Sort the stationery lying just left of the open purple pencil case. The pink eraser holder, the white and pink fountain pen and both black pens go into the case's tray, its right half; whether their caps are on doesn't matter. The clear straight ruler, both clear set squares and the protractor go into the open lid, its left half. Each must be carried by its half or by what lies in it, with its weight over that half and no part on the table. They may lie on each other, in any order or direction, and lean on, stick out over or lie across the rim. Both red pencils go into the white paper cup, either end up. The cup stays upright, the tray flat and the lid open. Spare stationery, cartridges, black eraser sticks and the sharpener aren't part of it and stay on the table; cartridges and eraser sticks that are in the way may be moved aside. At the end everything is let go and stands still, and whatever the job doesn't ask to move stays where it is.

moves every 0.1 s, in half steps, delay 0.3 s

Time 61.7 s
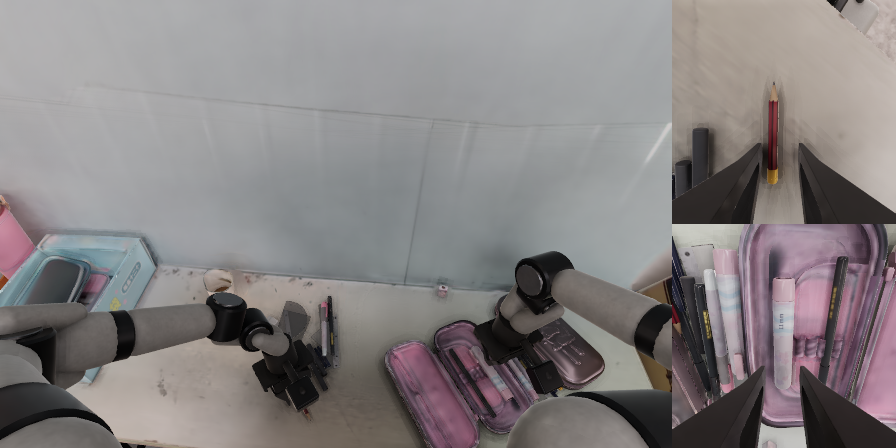C545 R577686342500600499407499463026e598590283 L481699329517594471415500448028e418598297

L508498500499502499500
L508500500499502499472
L506500500499502499472
L506498500499502499487
L504498498499502499495
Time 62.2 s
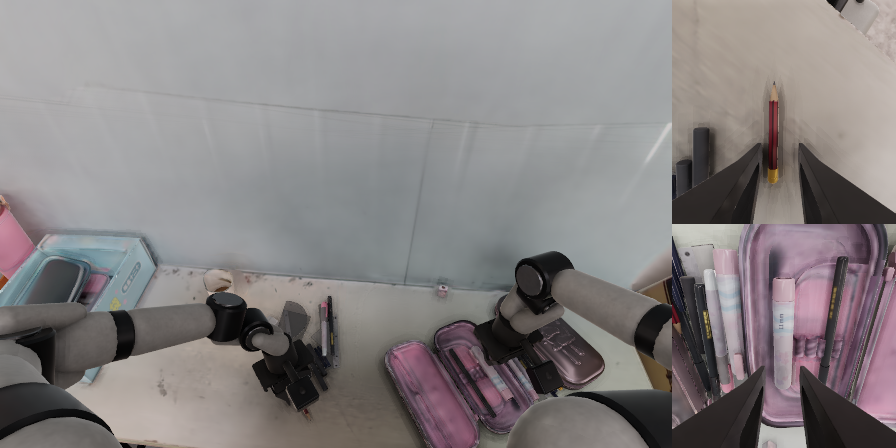C545 R577686342500600499407499463026e598590283 L481699329517594471415500448013e418597297

L503500497499502499495
L501500499499500499495
L500478500
L501456501
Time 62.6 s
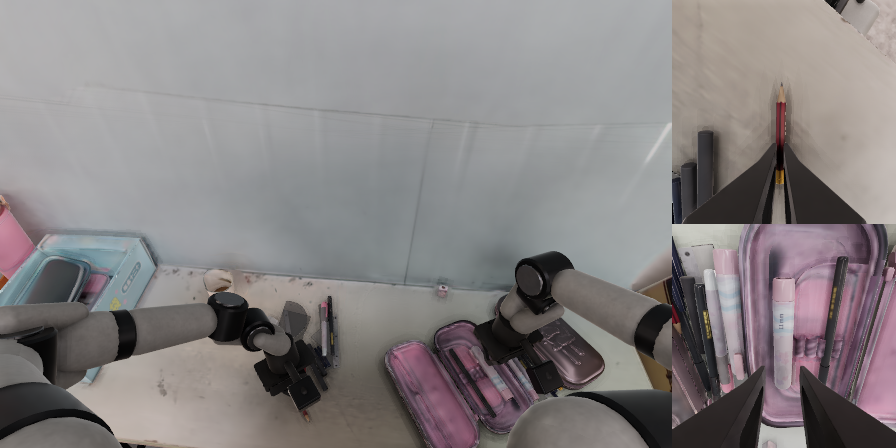C545 R577686342500600499407499463026e598590283 L482699329518594471414500449005e418597297

L496444504
L497444503
L494468503
L494488503
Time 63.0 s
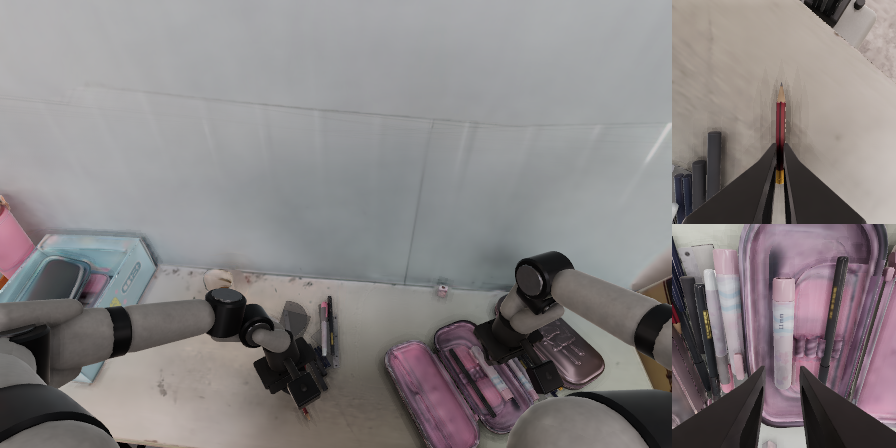C545 R577686342500600499407499463026e598590283 L483692329519594470414501449005e417594297

L496498499
L496500499
hold
hold
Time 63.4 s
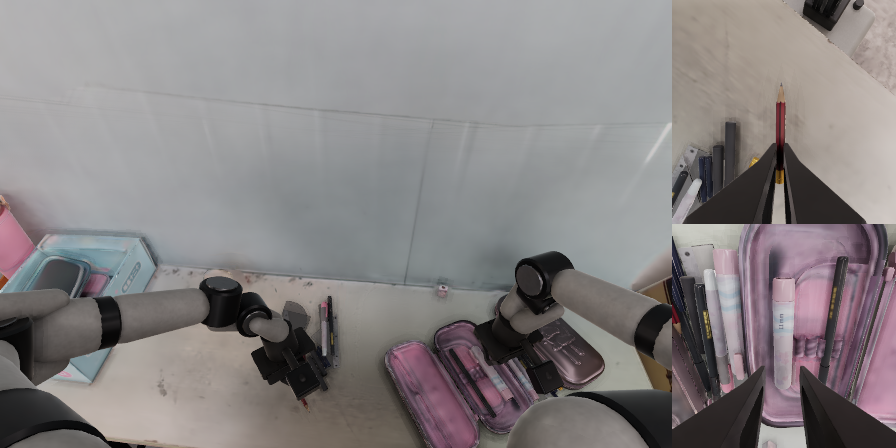C545 R577686342500600499407499463026e598590283 L482688329518594471414501449005e416591296

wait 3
R479500505500502500500 L491486510507504504495
R461500510500506500500 L483476522515508508495
R440500518500506500500 L472464537522512512495
R426500522500506500500 L465460541525512514495
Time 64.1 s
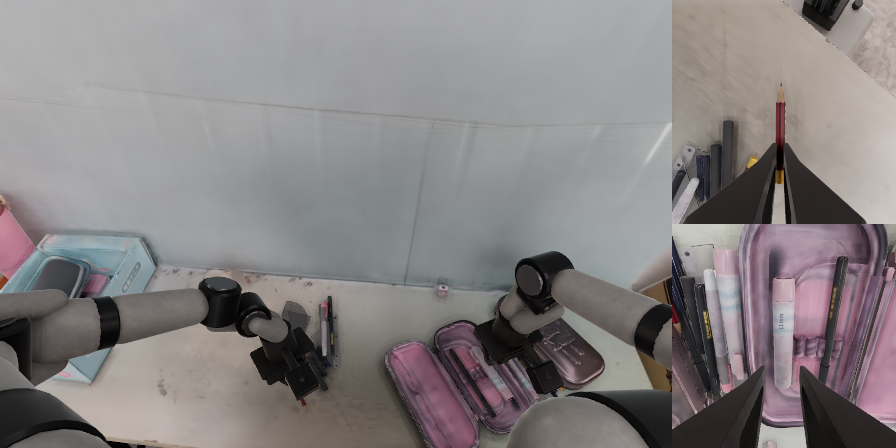C545 R577686342500600499407500464026e598591284 L482688329518594471414501449005e416589296

R439500520500506500500 L470466532522510512495
R440500518500506500500 L470470535520510510495
R437502518500508500500 L466470540523512510495
R440502518 L472472537522510509495
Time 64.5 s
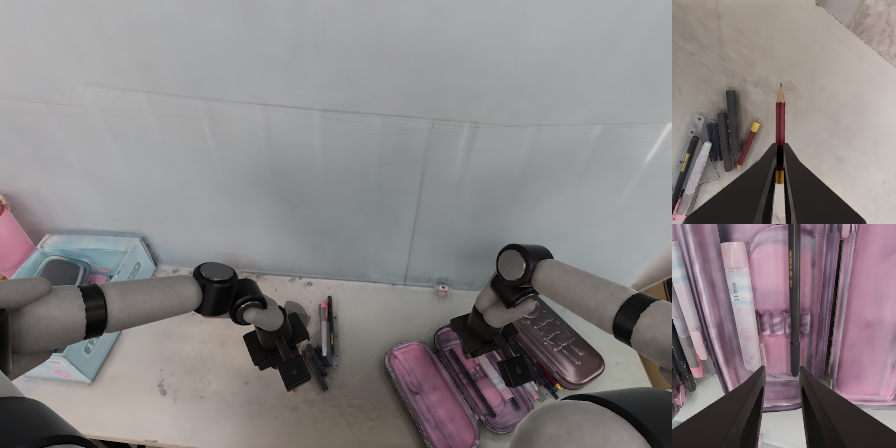C545 R564685346500600500405500468026e595592288 L477680336509599485410501455005e415583294

R439500520501506501500 L473474538522512506495
R436502520500508500500 L471478541524514506495
R440502518500506500500 L470480535523512505495
R437502518500506500500 L472482537523512505495
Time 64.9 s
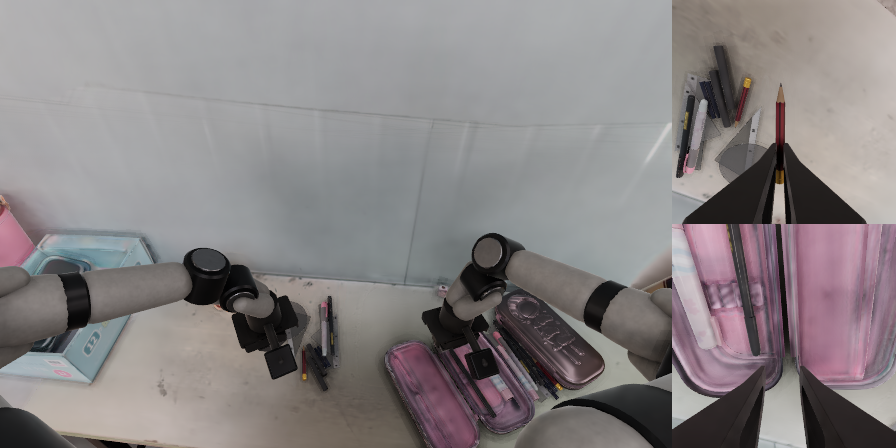C545 R552685348500600499404500473026e590593293 L471674344501600500408500461005e414578292

R436502520500508500500 L468482544524514506495
R438502517501506501500 L471484538520512505495
R437500518501506501500 L469484540520512505495
R437504518500510497500 L465484544524512506495
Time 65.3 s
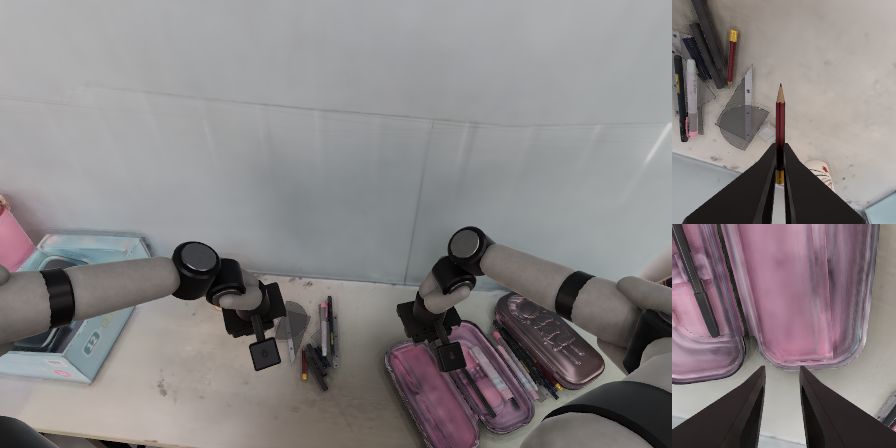C545 R540685352500600499403500478026e585595298 L464670353496598517405502469006e412575289

R440504515500508500500 L468484538520510505495
R434500516500506500495 L465484538522510506495
R436502520500508500495 L462482547526512507495
R438502517500506500500 L464484543523510505495
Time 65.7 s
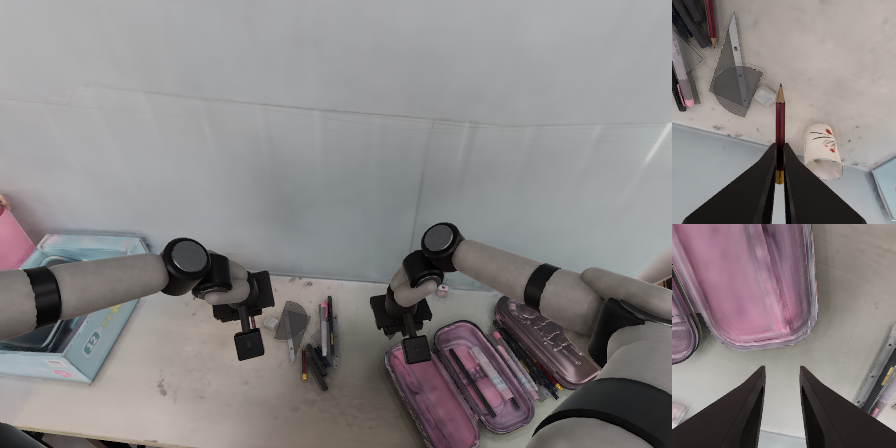C545 R527685355499600499402499482026e579597303 L459667360495595531403502477006e411573287

R434502516500506500500 L462486544523510505495
R434502518500508500500 L458488549524512506495
R438502514500506500500 L462492541520508505495
R434500516500508500500 L461496543521508503495
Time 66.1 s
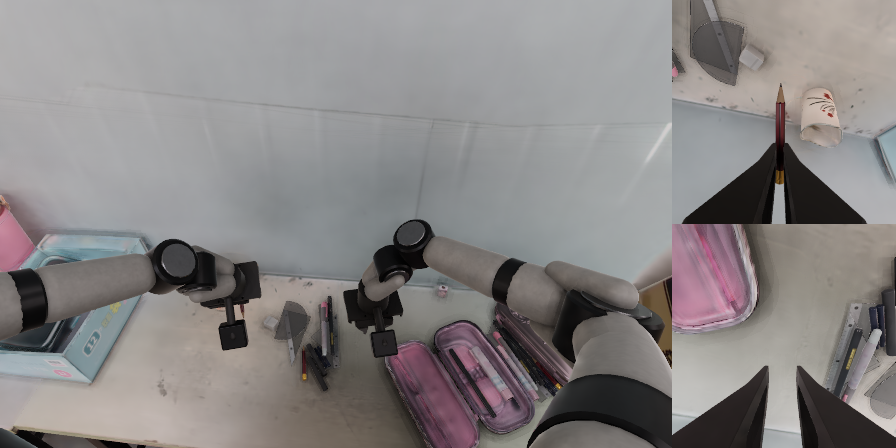C545 R516685358500600499401500487021e571599307 L453663369494588547401502485006e410572285

R438502517500510500500 L462502544523512502495
R440502515500508503500 L458506540519510503495
R462504506 L473508521510504501495
R479518502 L484506521510504501495
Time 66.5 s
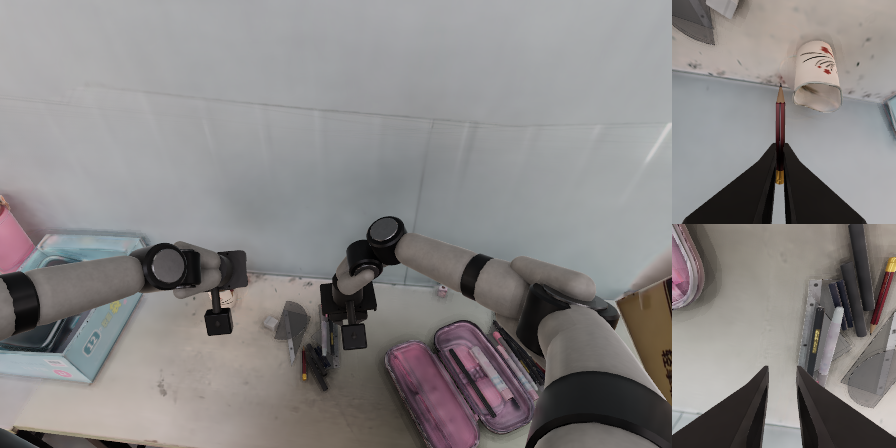C545 R504684362501600500400501492021e564601311 L446661379496578562400501493005e410573285

R485526505 L484504523510508501495
R485528505 L478506524510506501495
R483522501500502500500 L488506519508506500495
R485516502 L494504516508506500495
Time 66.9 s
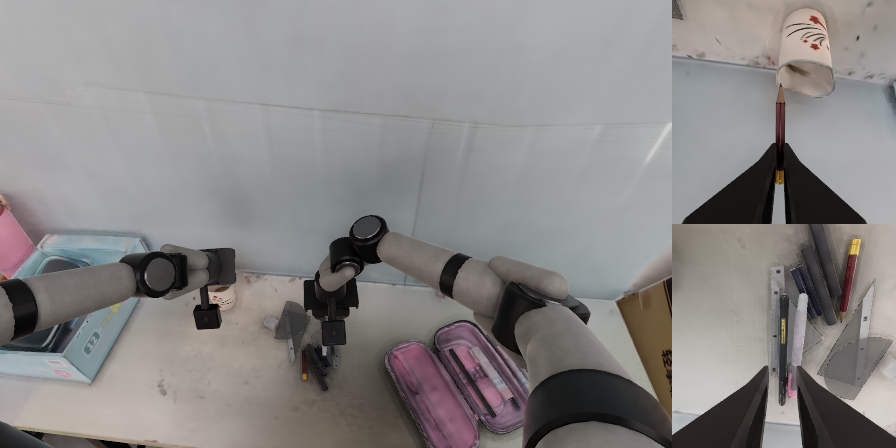C545 R499686363500600499400500494021e559603312 L440662383497573568400500495005e409575285

R489516503 L494500516507504501495
R490516505 L494500516506504500495
R489516503 L494498519506506500495
R487514502500502503500 L492500517507506501495
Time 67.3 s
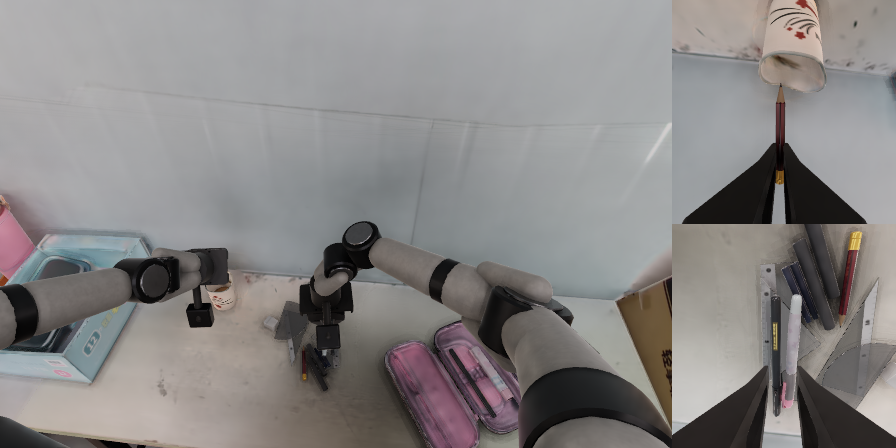C545 R497689364501600499400501494021e556605313 L438663386498570571400500497005e409576286

R489510500 L498500511506504500495
R494508500 L503502506
R496504502 L503500506
R497504503 L503498506
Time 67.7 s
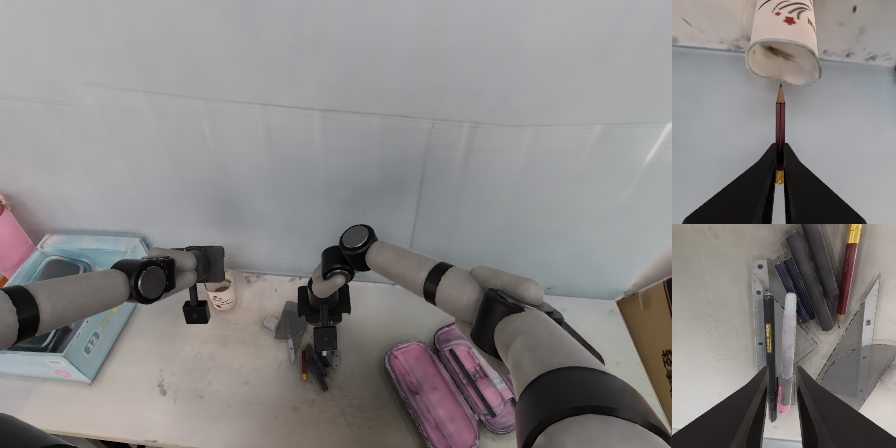C545 R495691364501600499400501495021e554607313 L436663388499567574400499499005e409577286

R497504503 L500498506
R497504503
R496504502
hold
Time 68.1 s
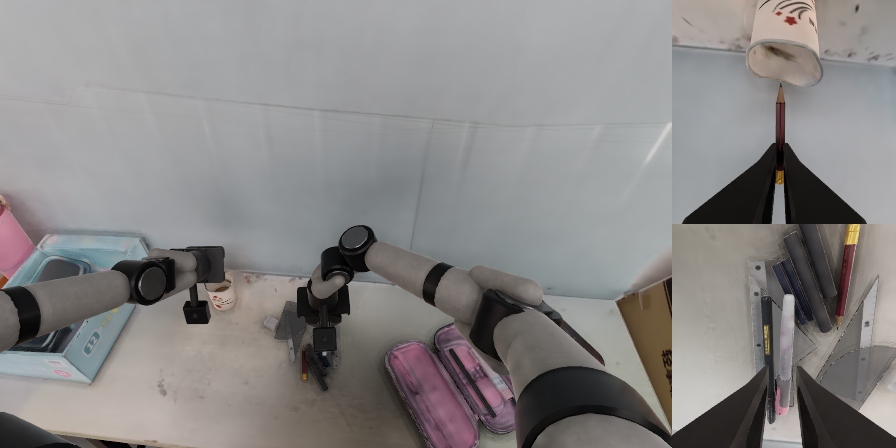C545 R495692364500600499400500495021e554607313 L436663388500567574400500500005e409578286

hold
hold
hold
R497504500 L502504507
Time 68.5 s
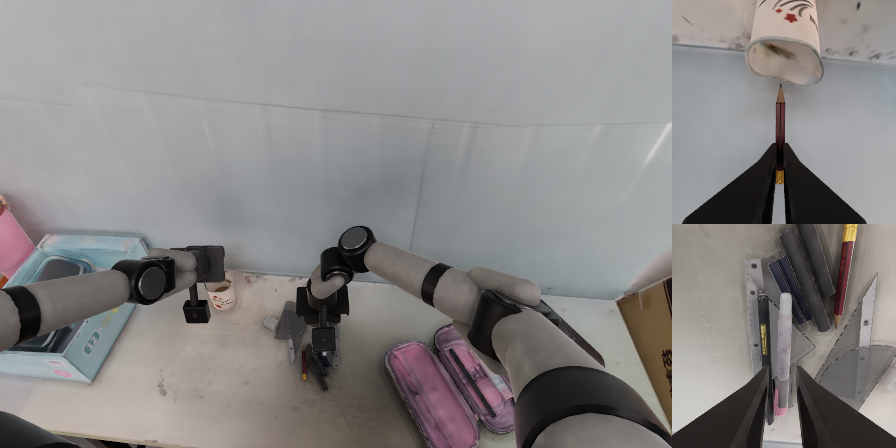C545 R495692364500600499400500495021e553607313 L436663389500567574400500500005e409578287

R494510500 L502508513
R493516499 L503526508
R493518499 L503542500
R496518499 L502554491
R499516499 L501554490
R500516497 L502556489
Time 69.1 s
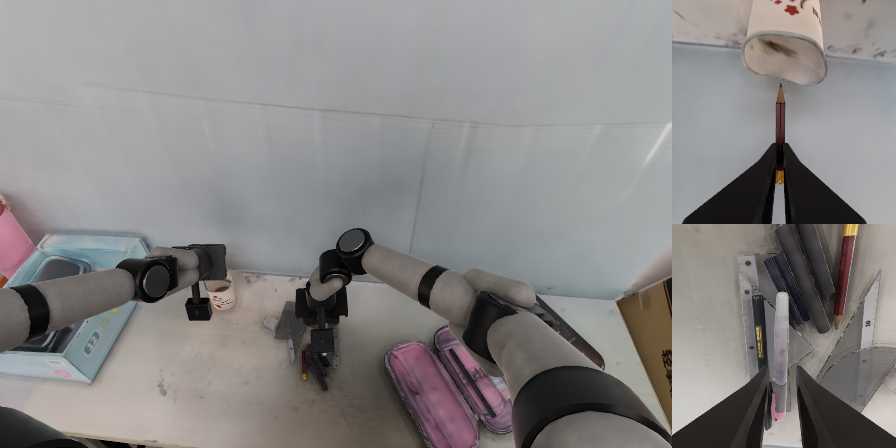C545 R494695364500600500400500496021e552609313 L436667391500566575400500500005e410581289

R500516497 L501554487
R498510496 L502534491
R498504496499500499479 L503514494497500500514
R500500497499498499479 L500502497500500500512
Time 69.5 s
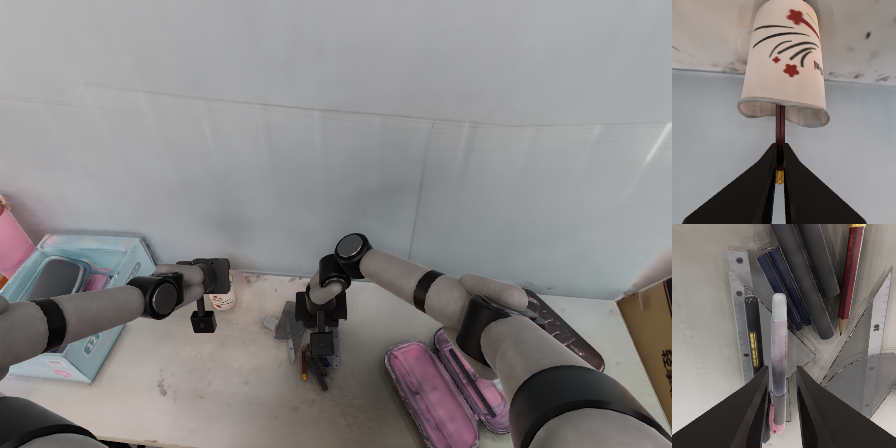C545 R494698365500600500400500496021e550610313 L436676390500566575400500500005e411586290

R500500497499498499492 L499500499500500500510
R501500499500498500491
R503500497500500500491
hold
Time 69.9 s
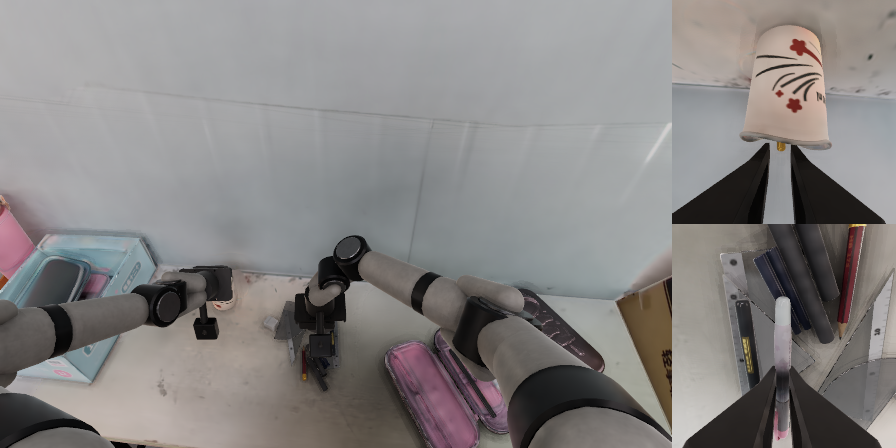C545 R493699365500600500400500496009e550611313 L437678389500567575400500500016e411588291

R499480499 L498484493
R499464499 L500466492
R501454501 L498452490
R503452506 L498454487
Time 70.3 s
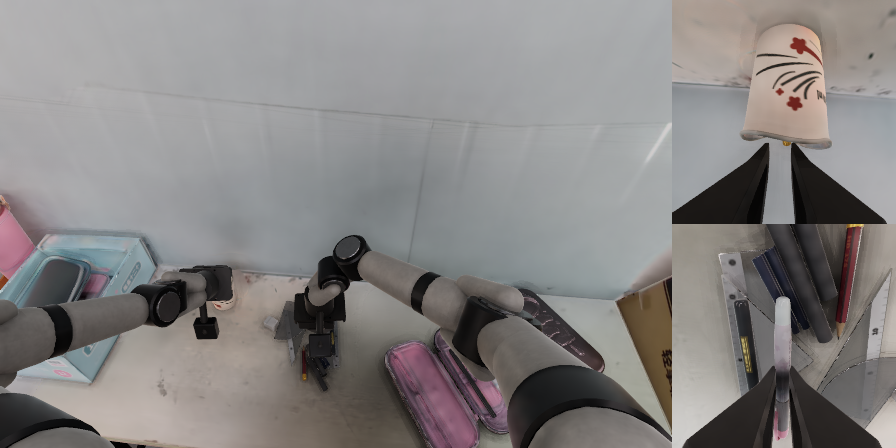C545 R493698364499600499400499496009e550610313 L436678389500566575400500500017e411587290

R504472504 L497478489
R506492503 L494496492
R506500500 L498506493
R504502498 L500508492
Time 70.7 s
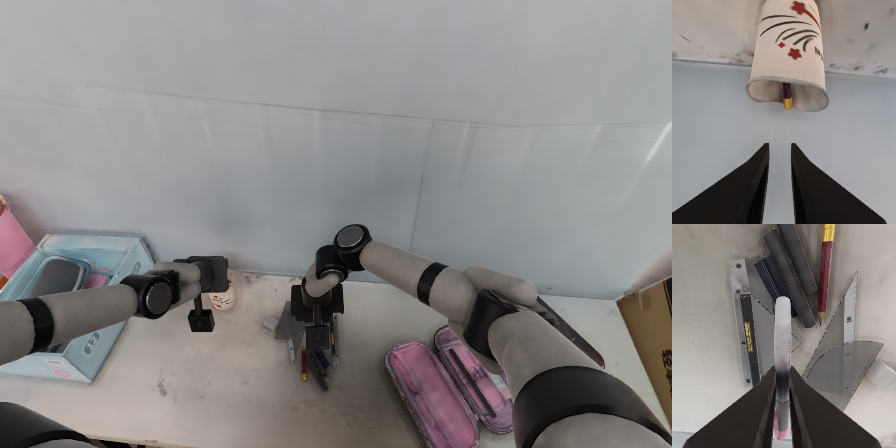C545 R492689365499600500400499496009e553607313 L436668389501565576400500501017e409582288

R504502498 L500508492
R504502498 L498508493
L500504494
L500504497
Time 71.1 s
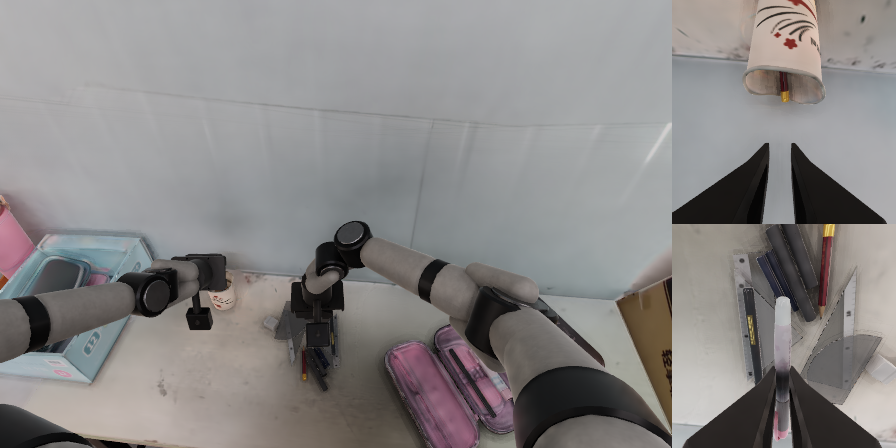C545 R492689365499600500400499496009e553606313 L436668388500565576400500500017e409581287

hold
hold
hold
hold
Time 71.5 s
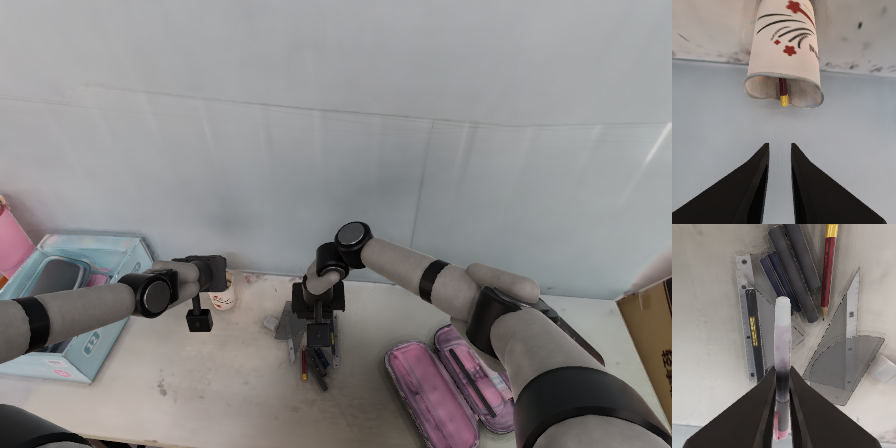C545 R493689365500600500400500496009e555606313 L436669388500566575400500500017e409581287

R520486493 L508504491492500500500
R541472488 L519506482486500501500
R567476489500496497491 L529502480484500499500
R579482491503494497491 L536498481484500499500
R576490480500492500491 L535500480483500498500
R545494487 L525498490490500499500
R545496490500494500491 L524498492490500499500
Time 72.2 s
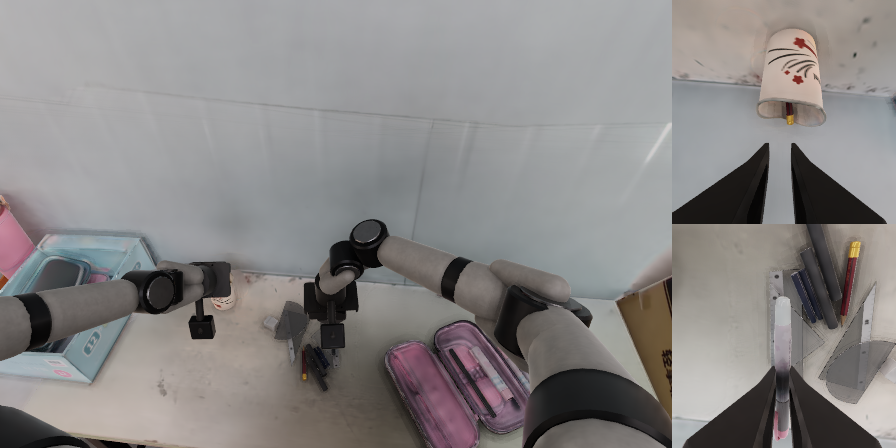C545 R503685361501600500400501494009e562603311 L439672382498575566400500498017e410580288

R552496482500490503491 L528500485486500498500
R568498479501488501491 L535500480483500498500
R556502492 L525492493490502499500
R550500489500494500491 L525492496493502499500
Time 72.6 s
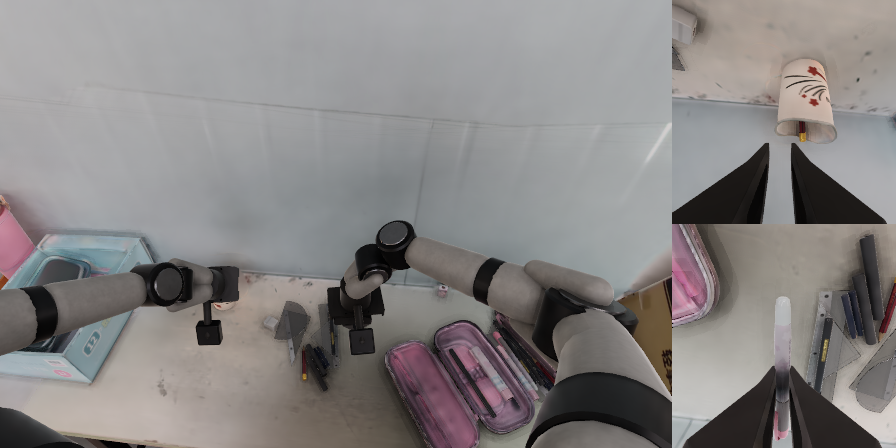C545 R512684357499600499401499488009e571599307 L444674377499583556400500497017e411579289

R550496484500490503491 L529496489487500499500
R570498480500490500491 L536500481483500498500
R553500489 L525494496491500498500
R548500487499494501491 L520494496493500499500
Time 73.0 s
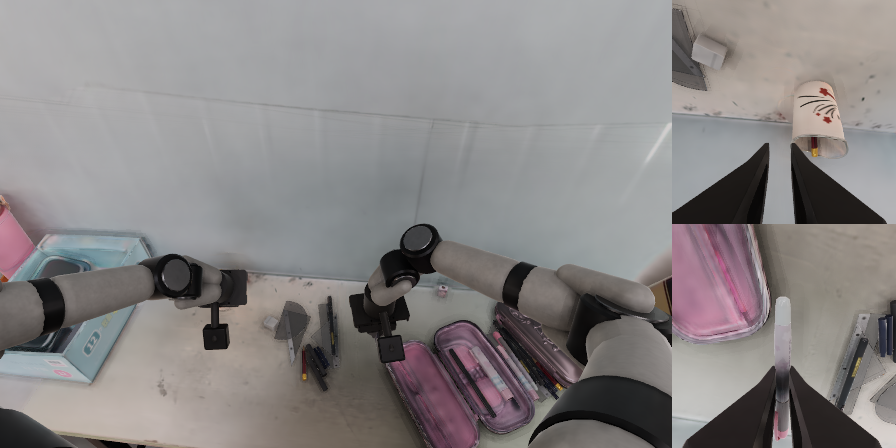C545 R523685354499600499401499483009e578597303 L448676373498588547400500497017e412579290

R553498481500490503491 L525498488486498501500
R573498477500490500491 L533500484483500498500
R552500488 L524494498491500498500
R546500488499494501491 L514496497492498500500
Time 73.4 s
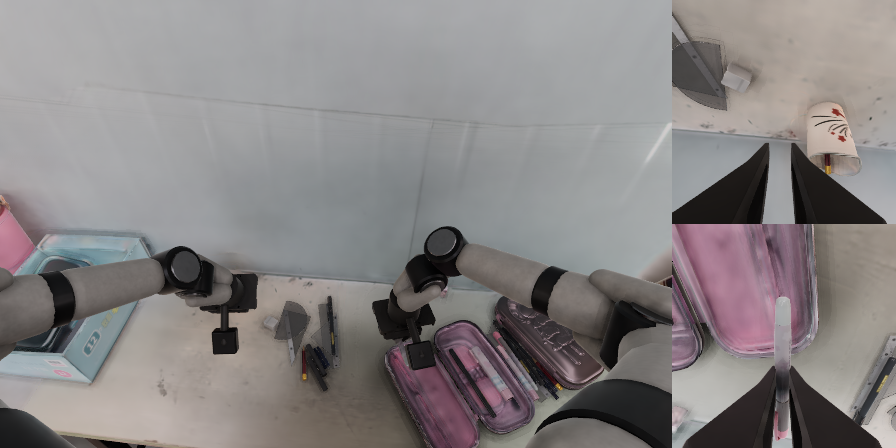C545 R535684351500600500402500478009e584594299 L454677368499593537400500497017e414579292

R552498485500490503491 L518500489486498501500
R573500477500492500491 L528500487484498499500
R552500485 L521496498491500498500
R545500484499494501491e522506476 L518498495490500499500
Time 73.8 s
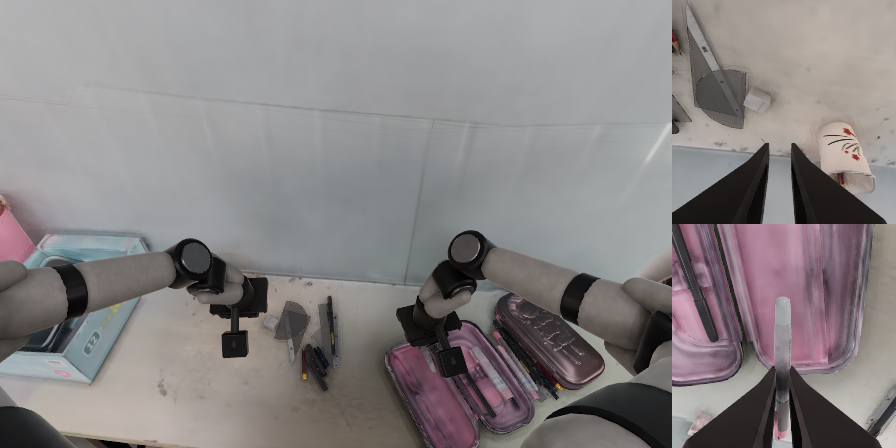C545 R546684348500600500404500473009e589593294 L458678364500596527400501497017e416579294

R553498484500490503491e526506472 L521502489486498501500
R574504473497492500491 L530504485484498499500
R556506478496496499491 L522498493491498498500
R539516484497494500491 L521502489487498499500
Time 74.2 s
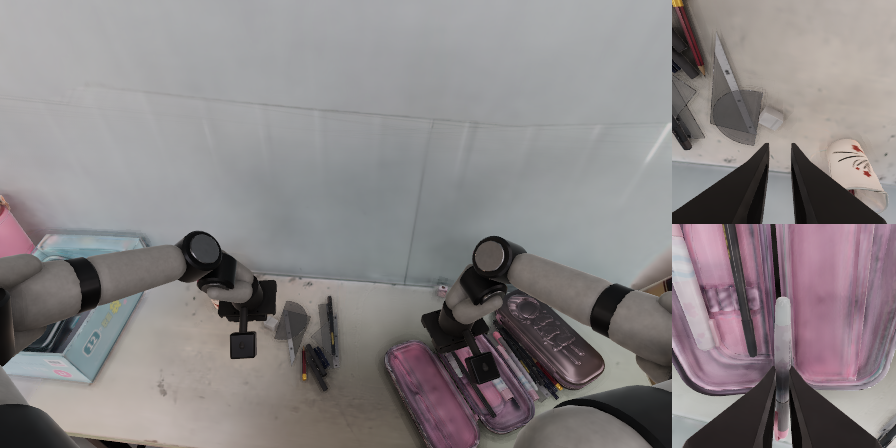C545 R556683346499600502405500468009e594592289 L462679361500599516400500496017e418580297

R545528487499490501491 L527506479479498500500
R539526484 L529504486483500498500
R523540483 L537504483483500498500
R506550497 L537508474476496500500
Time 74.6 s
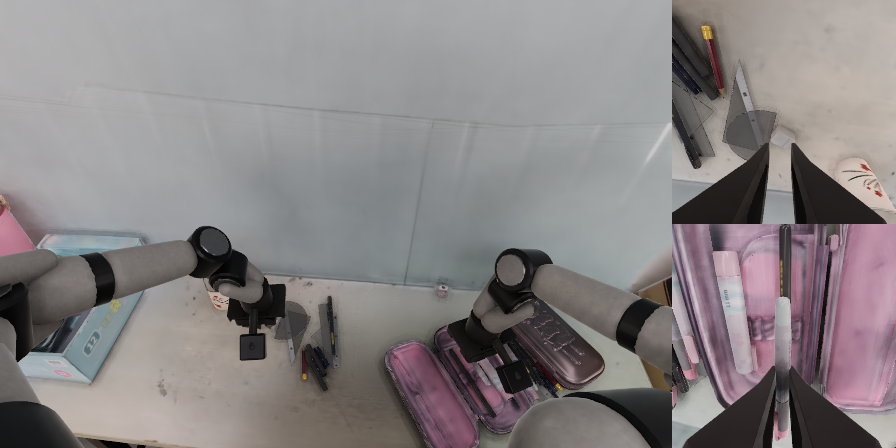C545 R567687342500600501407500463009e597593284 L467680356500600504400500495017e421582299

R499534504501500501514 L545510468472498498500
R496516499499500501510 L548510468473498497500
R497500503501500501508 L544512473473498497500
R497498506 L540514474473498497500
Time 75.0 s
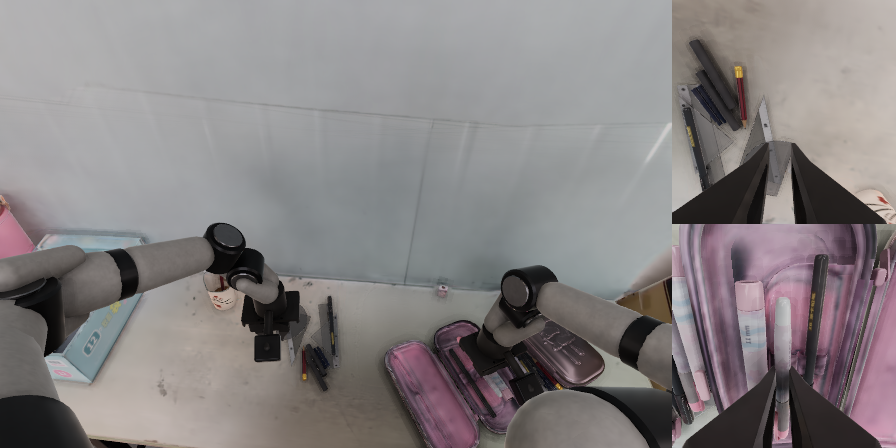C545 R571695338501600498407500463015e598596283 L476682348501599484400500494017e427586304

R500498506 L526510486484498499500
R499484504 L517514496493500499500
R500472503 L507518501
R497468503 L506522500
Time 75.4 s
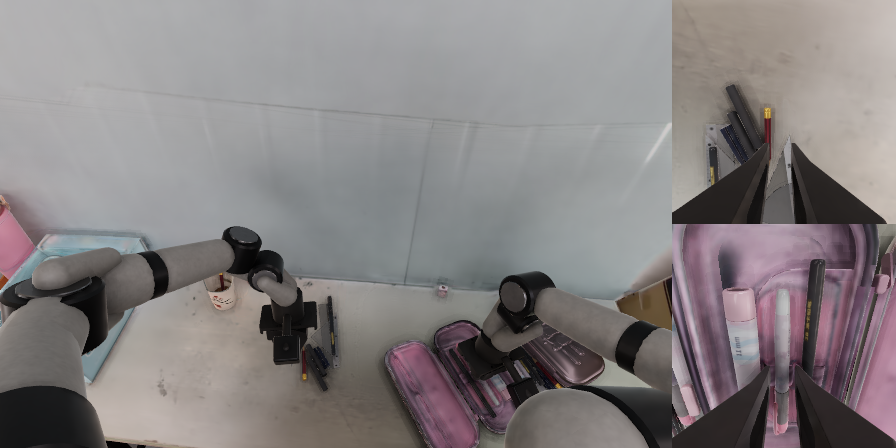C545 R571695339500600499407500463019e598597283 L482684343502595469400500493017e431591307

R506476500 L507518501500498500500
R506482497 L506514505
R503482497 L505512507
R504482498 L505512507500498500500
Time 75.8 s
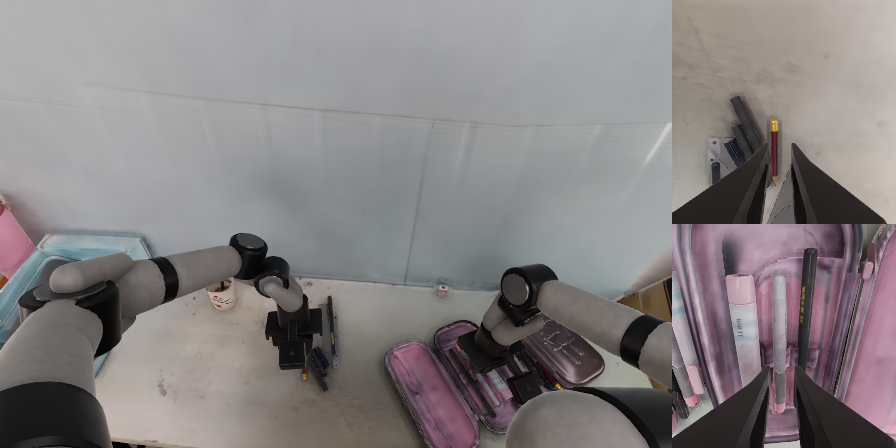C545 R570691340499600500407499463019e598594283 L483688341502594466400500494017e433594308

R504484498 L506512508
R503484497 L506510508
R503488497 L505506507
R504494498 L502502507
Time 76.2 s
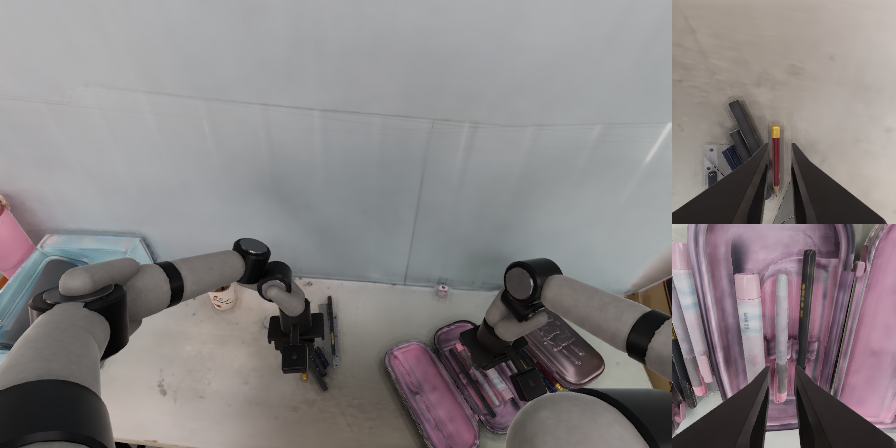C545 R570688340499600500407499463019e599592282 L484690341502594465400500493017e434595309

R503500497 L502500510
L500500508
L500500508
L500500508
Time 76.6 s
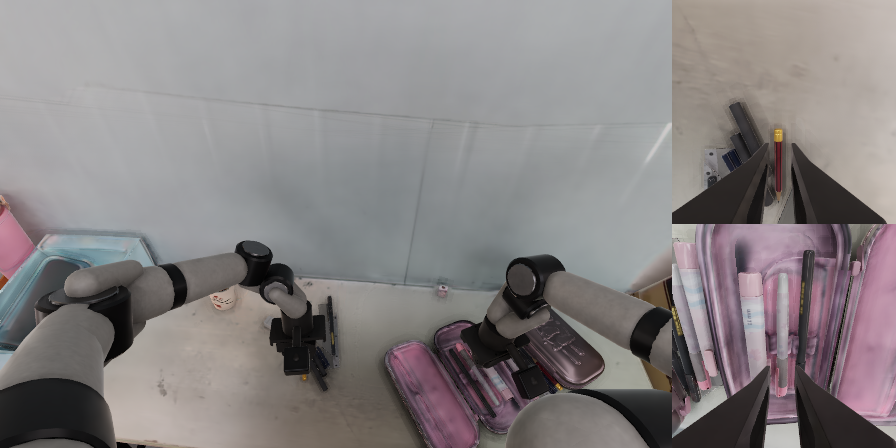C545 R570686340499600500407500463019e599592282 L484691341502594465400499493017e435596309

L503498508
L500500506
hold
hold
hold
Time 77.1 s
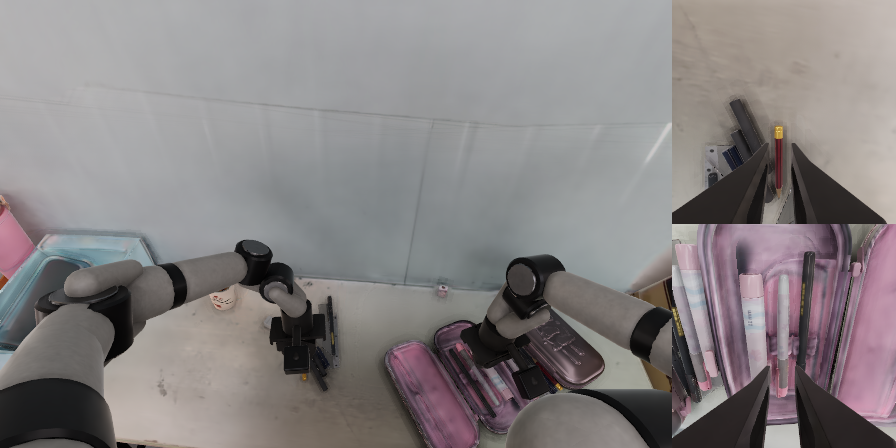C545 R571686340500600500407500463019e599592282 L484691342502594466400500493017e435596309

L500508503
L500516503
L501526499
L500534497
L501526496
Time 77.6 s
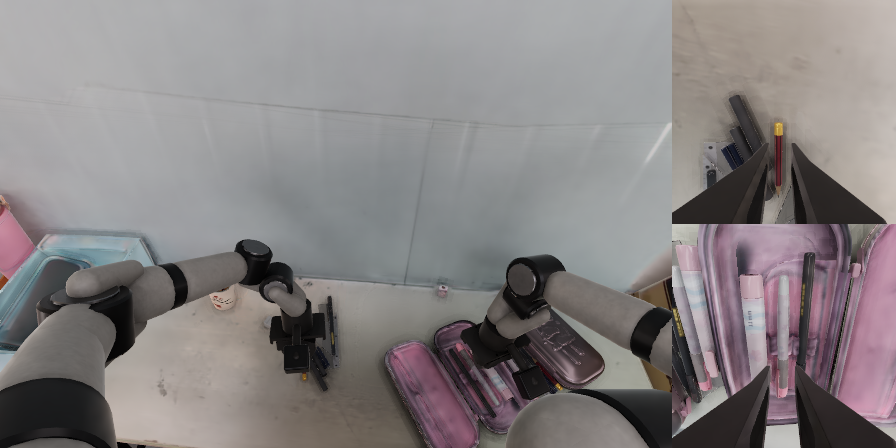C545 R571686340500600500407500463019e599591282 L484693343502594467400500492017e435598309

L503516494
L503508497
L501508499
L500506503
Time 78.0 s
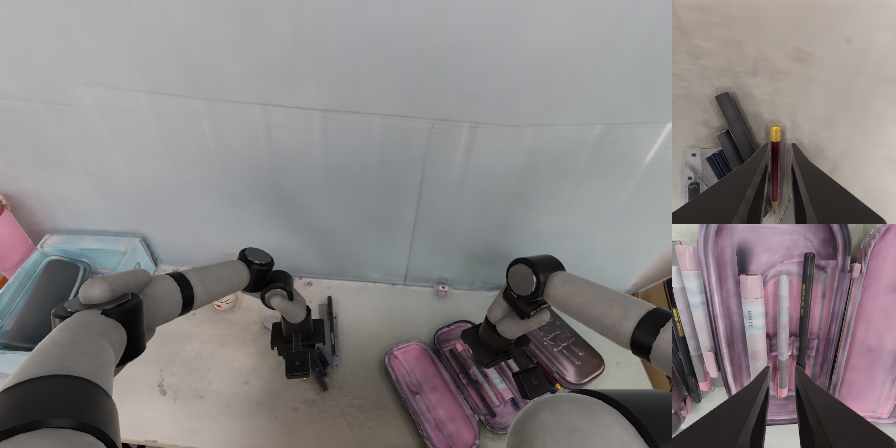C545 R571686340500600500407500463019e599591282 L484698343502594467400499492017e437601309

L499502510
L499498518
L495500523
L495502523
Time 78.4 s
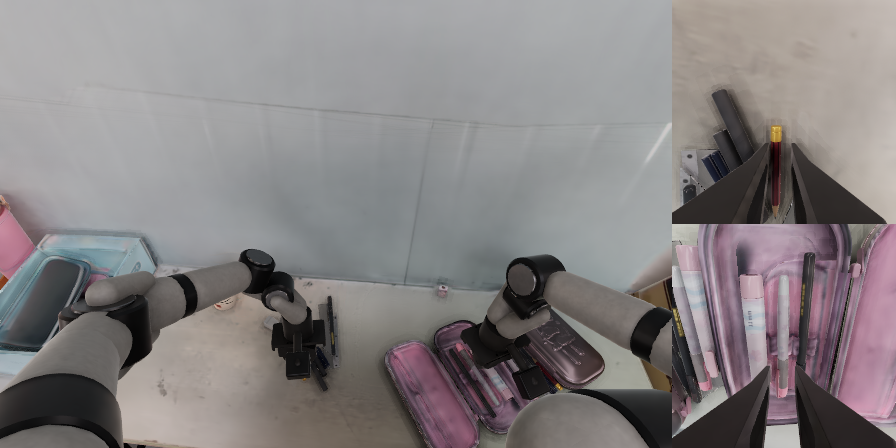C545 R571686340500600500407500463019e599591282 L484699344503594467400500491017e439602310

L494502522
L498502509497504500483
L499500499497502500483
L498502493499502501494
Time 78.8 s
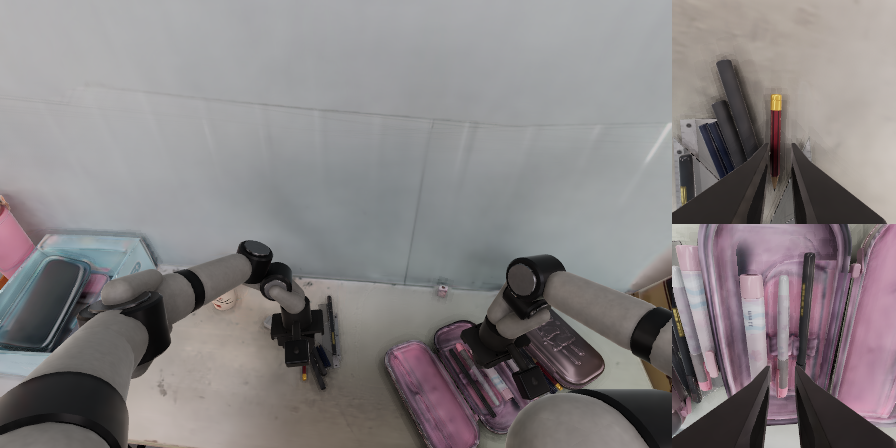C545 R571686340500600500407500463019e599591282 L483699350504594467400501491017e442604311

L497502494499502501494
L496500496499502501494
L497480494
L497458494
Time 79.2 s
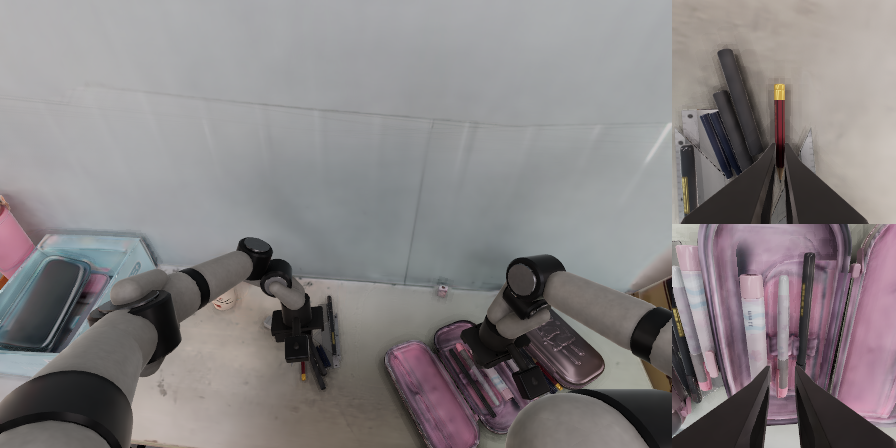C545 R571686340500600500407500463019e599591282 L483699351504594467400501491006e444603312

L497444503
L495442509
L493468505
L493490502
L496500499
